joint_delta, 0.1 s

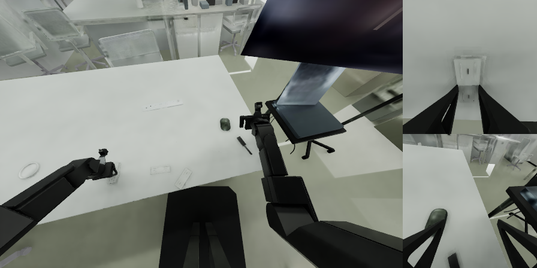R joints -6 8 1 -86 1 1 34, 613 -262 146, 85 -8 -51, 0 -99 15, 99. L joints -13 -53 -18 80 60 12 -56, 324 491 19, -1 2 -100, 19 -98 -2, 37. Torso joints 20. Base. Camera 218 22 650, 49 -1 -87, 0 -100 1

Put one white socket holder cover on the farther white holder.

L506502496500500500500489 B500500500
